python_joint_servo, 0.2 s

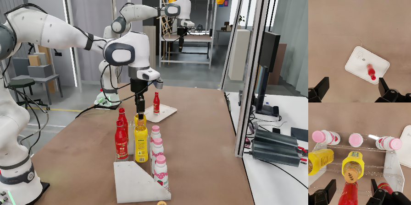R joints 15 -4 13 -115 0 110 5, 473 -280 344, 0 -2 -100, 38 -92 2, 67. L joints 2 7 -3 -79 -1 83 -3, 574 525 493, -4 -4 -100, 4 -100 4, 88. Camera 712 -1128 778, -18 90 -39, 98 20 0
right.servo_j([0.255, -0.068, 0.220, -2.001, -0.004, 1.916, 0.093])
right.gripper.move(0.067)
left.servo_j([0.032, 0.121, -0.048, -1.373, -0.026, 1.449, -0.046])
left.gripper.move(0.088)

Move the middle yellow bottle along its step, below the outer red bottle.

right.servo_j([0.258, -0.065, 0.223, -2.003, 0.014, 1.930, 0.118])
